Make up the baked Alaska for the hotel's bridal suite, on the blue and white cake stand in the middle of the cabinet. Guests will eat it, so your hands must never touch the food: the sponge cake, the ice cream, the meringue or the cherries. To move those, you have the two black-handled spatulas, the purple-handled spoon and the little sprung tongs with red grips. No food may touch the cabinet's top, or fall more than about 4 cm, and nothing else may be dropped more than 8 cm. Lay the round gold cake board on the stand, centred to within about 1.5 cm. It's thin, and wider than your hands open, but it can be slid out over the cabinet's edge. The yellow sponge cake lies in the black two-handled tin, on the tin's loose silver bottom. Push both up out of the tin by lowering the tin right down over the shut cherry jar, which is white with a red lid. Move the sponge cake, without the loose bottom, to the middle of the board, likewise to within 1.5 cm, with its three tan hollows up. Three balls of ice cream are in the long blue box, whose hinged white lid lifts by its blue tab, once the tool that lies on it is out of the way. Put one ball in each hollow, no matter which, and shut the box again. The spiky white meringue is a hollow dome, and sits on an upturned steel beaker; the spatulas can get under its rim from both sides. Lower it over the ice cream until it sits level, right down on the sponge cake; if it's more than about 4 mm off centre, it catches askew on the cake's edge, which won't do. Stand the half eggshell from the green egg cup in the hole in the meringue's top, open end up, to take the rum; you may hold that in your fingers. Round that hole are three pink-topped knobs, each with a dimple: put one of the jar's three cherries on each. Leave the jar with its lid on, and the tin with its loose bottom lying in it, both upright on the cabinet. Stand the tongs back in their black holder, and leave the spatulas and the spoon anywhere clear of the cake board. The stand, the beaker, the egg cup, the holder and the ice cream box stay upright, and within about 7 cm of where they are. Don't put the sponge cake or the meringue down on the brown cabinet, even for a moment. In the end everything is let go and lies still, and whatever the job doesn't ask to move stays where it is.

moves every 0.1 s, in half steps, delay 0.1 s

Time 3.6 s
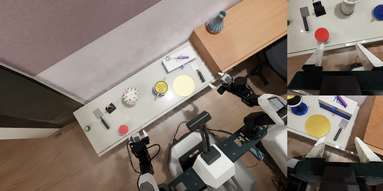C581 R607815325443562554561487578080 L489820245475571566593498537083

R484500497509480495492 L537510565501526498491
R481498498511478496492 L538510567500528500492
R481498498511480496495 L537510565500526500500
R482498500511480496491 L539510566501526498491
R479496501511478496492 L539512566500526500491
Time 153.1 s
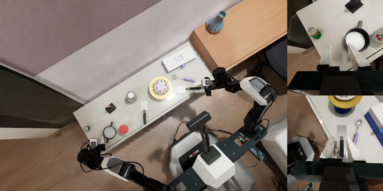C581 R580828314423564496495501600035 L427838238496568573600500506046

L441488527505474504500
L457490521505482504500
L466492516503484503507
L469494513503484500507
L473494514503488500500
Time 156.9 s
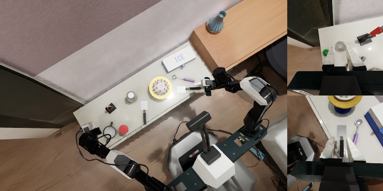C581 R580828314423564496495501600035 L420822259471564571593500538028

L585426547
L580446545
L575464541503500500500
L573476537
L548488524
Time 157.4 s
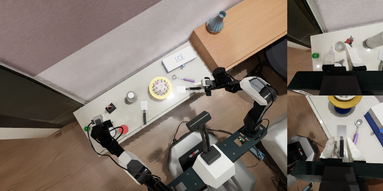C581 R580828314423564496495501600035 L440808270470564571592501539028

L546494525
L554498529
L573498540
L548494527
L549494525
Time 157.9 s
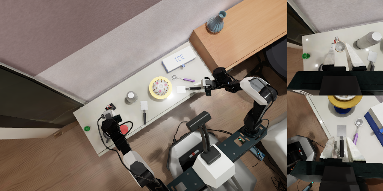C581 R580828314423564496495501600035 L452807277471564571593500538028

L555498527
L573498540
L548498527
L548500527
L555502530
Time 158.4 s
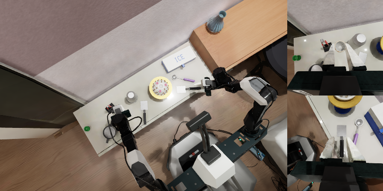C581 R580828314423564496495501600035 L463807283469564571592501539028

L573502540
L549504525
L548504527
L554500532
L572500541
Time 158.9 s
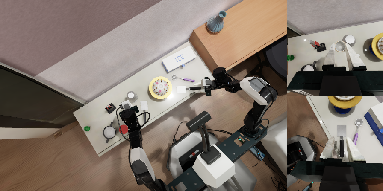C581 R580828314423564496495501600035 L475807289469564571592501539028

L550502528
L550502528
L554502532
L573502540
L549506525
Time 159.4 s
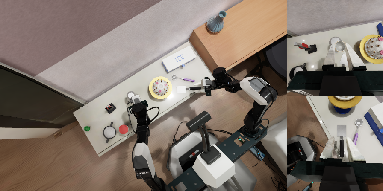C581 R580828314423564496495501600035 L488807296470564571592501539028

L549506525
L554508532
L571506540
L549510525
L549510525
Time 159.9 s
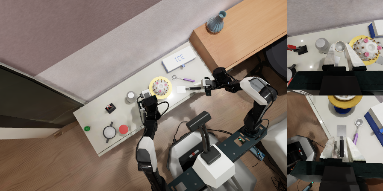C581 R580828314423564496495501600035 L502809304471564571593500538028

L554510532
L571512540
L551518524
L545514521
L539508522
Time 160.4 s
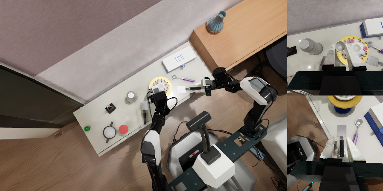C581 R580828314423564496495501600035 L512811310471564571593500538028

L544504526
L540512520
L533510517
L521506509
L515504507
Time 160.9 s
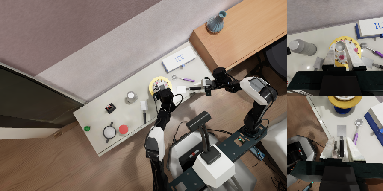C581 R580828314423564496495501600035 L520812315471564571592500538028

L513502506
L516504508
L516504508
L516506508
L515504507
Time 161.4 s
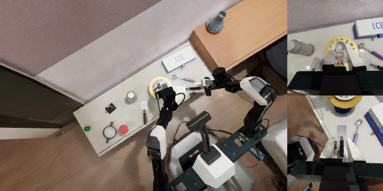C581 R580828314423564496495501600035 L524813317471563571592500538028

L512504505
L506502502
hold
hold
hold
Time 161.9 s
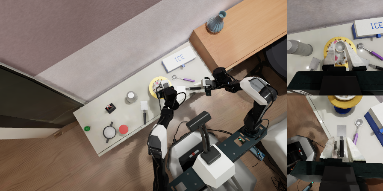C581 R580828314423564496495501600035 L525813317471564571592500538028

hold
L504504498494498498500
L504508498488498498500
L504508498486500499500
L503508497483502499500
L500510500487502500500
L500512503493500499500
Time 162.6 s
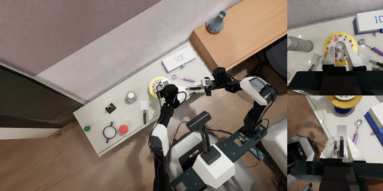C581 R580828314423564496495501600035 L526815316472572563592503538028

L500516500
L500518500
L497512500
L494508501
L494504501
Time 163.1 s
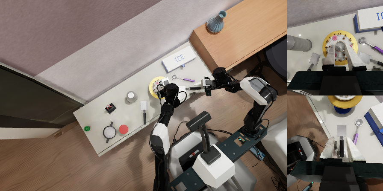C581 R580828314423564496495501600035 L526817316472573562592503538028

L494502501
L497504500
L497504500
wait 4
L500500500500500500517
L500500500500500500517
L500500500500500500510
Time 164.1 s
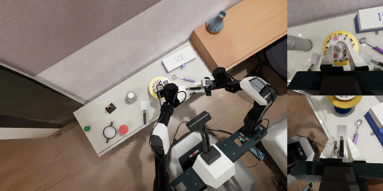C581 R580828314423564496495501600035 L526818316471573562592504538039

hold
hold
hold
L498478499
L498456499
L480456481503498500500
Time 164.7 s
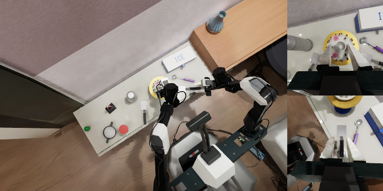C581 R580828314423564496495501600035 L525817316471574561592504538044

L463466459506496499500
L468482463
L461496460503496500506
L459510453503498500506
L450520438499498502500
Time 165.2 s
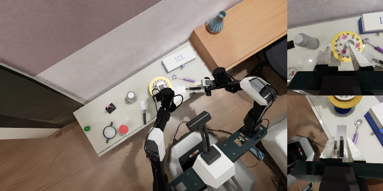C581 R580828314423564496495501600035 L518813307470572562591503540049

L445508441502496501506
L445508441504496501506
L446512443503494500500
L446514440502494501506
L448512441502496501506
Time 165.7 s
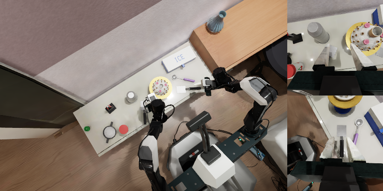C581 R580828314423564496495501600035 L506817295468571563590502544056

L448510441502496501500
L446510443502494501506
L446512443502494501506
L446512440
L446512440503496503506
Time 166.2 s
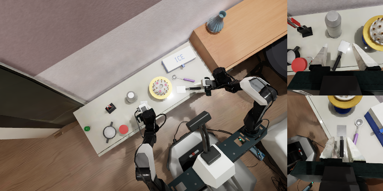C581 R580828314423564496495501600035 L493821280466570563588501547066

L445510441503494503506
L448514441502494501500
L448512441502494501506
L446512440502494501506
L446512440503494503500
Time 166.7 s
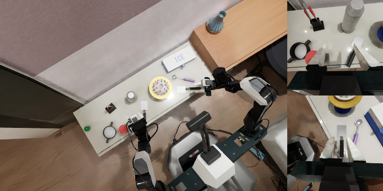C581 R580828314423564496495501600035 L481825266463568563587500550077

L449512445503496503508
L457510452500496503508
L463508459500496503505
L471504469
L476504475500496500500
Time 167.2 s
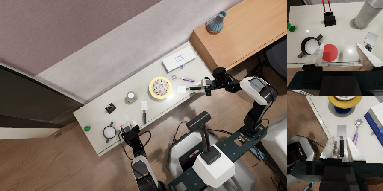C581 R580828314423564496495501600035 L472827256461567564585500552085

L486500486
L489500488
L490500490
L489500488
L489502488
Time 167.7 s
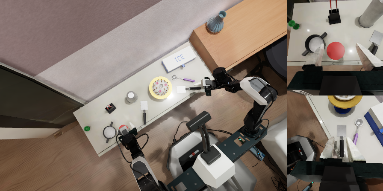C581 R580828314423564496495501600035 L469828253461567563585500553085

L489502488
L489502488
L494502492
L497500497
hold
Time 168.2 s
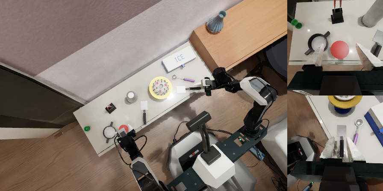C581 R580828314423564496495501600035 L466829250460567563584500554085

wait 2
L502510501
L502522501
L503536500498500499491
L504540498497500497491
L504536498497500497495
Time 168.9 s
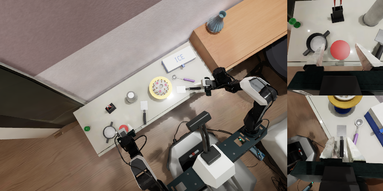C581 R580828314423564496495501600035 L466833251460566563584500554077

L503532500
L501518498498500499477
L501510498498500499477
L503502500500500500487
L502500501500500500495
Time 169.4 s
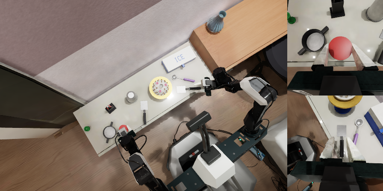C581 R580828314423564496495501600035 L466838250461568562584500553059

L502498501500500500495
L500498500500500500495
L500486500500500500505
L499472502
L499456504
L499448504
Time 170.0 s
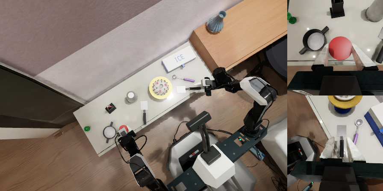C581 R580828314423564496495501600035 L467835250461569562585500553059

L503448518
L509450530
L519468555
L525486570504500501500
L529500568
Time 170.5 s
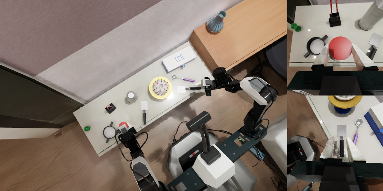C581 R580828314423564496495501600035 L468825257459567562584501554059

L529514565
L529516568
L526518563
L521540546
L514560533503500500500
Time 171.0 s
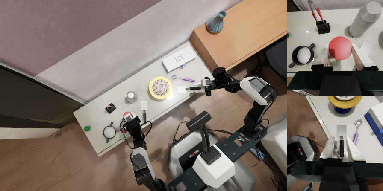C581 R580828314423564496495501600035 L474828272460566563584500553059

L512570523
L513570516
L509556515
L507546514
L505532512
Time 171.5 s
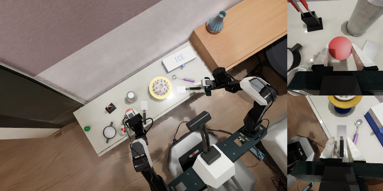C581 R580828314423564496495501600035 L476844277460566563585500553059

L504526508
L502522507
L502520504
L502514504
L500512503
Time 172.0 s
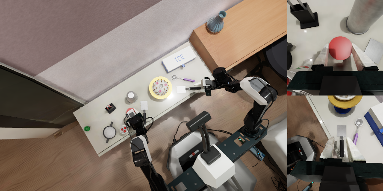C581 R580828314423564496495501600035 L477849278460567563585500553059

L499512504
L499516502
L499516502
L499508502
hold
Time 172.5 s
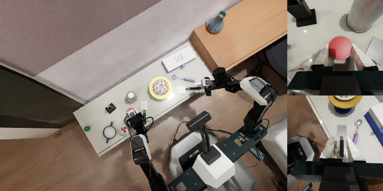C581 R580828314423564496495501600035 L477852278460567563585500553059

hold
hold
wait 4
L498500499500500500519
L498500499500500500519
L500502500500500500512
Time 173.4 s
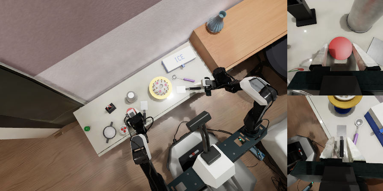C581 R580828314423564496495501600035 L477852279460566563584500554070

hold
hold
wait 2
L500478500
L500456500
L483428502505496504494
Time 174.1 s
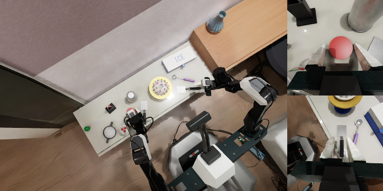C581 R580828314423564496495501600035 L477850278461568562585500553077

L471416504511494506494
L449434502514492509477
L432456501515490513480
L434476498514490511489
L440490497512490510482
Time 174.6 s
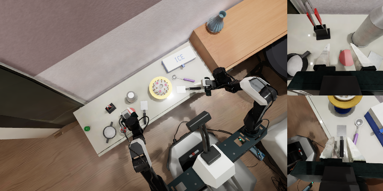C581 R580828314423564496495501600035 L465835279451556566580500560052

L444498498511492509483
L450504498509494508491
L461504497506494505500
L468502497506494505500
L480500499505496504500
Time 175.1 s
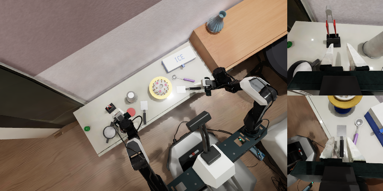C581 R580828314423564496495501600035 L455835278444549567577500564035

L484502500
L484500500503498503500
L482498500
L484502500503498503500
L483500499
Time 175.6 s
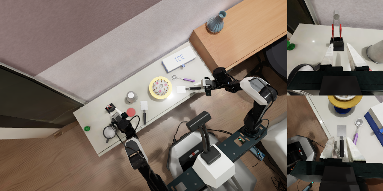C581 R580828314423564496495501600035 L451835278441545567575500566035

L484502500503498503500
L490500500
L496502499
hold
hold
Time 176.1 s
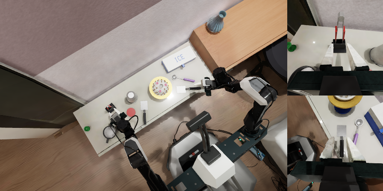C581 R580828314423564496495501600035 L449835278440543567575500566035

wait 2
L492510509
L486518517
L481524520
L481524520
L484518516
L490514512
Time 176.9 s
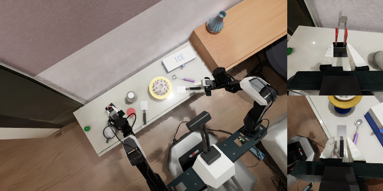C581 R580828314423564496495501600035 L445839283440543568575500566035

L495510506
L499504502
L500502500500502500485
L500500500500502500485
L500502500500500500492
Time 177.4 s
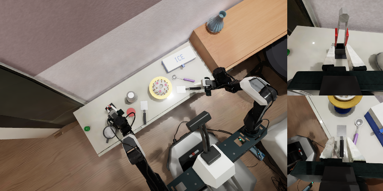C581 R580828314423564496495501600035 L444840284440543568575500566025

hold
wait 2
L501478498
L500456500
L499430502
L499416504
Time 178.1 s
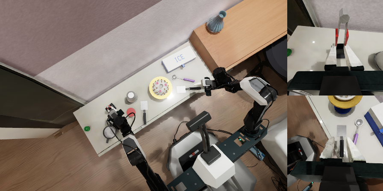C581 R580828314423564496495501600035 L444837283441545567575500566022

L508418491503502503500
L518428478502504501500
L532452459498506499500
L540470445497508497500
L540482439497508497500
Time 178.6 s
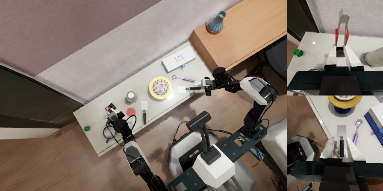C581 R580828314423564496495501600035 L448823277443545569577500564022

L538486438496508499500
L539490437496508499500
L541492435497508497500
L537494440497506497500
L531492447496504499500
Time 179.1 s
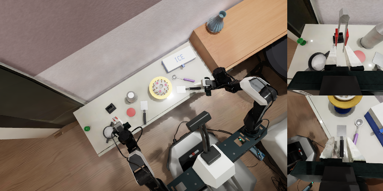C581 R580828314423564496495501600035 L458822263450549571581499558022

L527492458497506500500
L521492468
L514494473500502500500
L508496484
L506494487500502500500
